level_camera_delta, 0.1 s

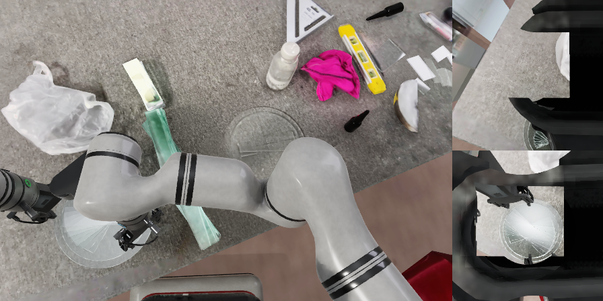R -108 663 61, -4 99 -10, 66 11 74, 62. L -273 662 117, 6 99 11, 65 -12 75, 62. Camera 705, 8 94 34, 100 -9 0

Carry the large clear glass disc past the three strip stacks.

R486513497499500506500 L514514502501500496500
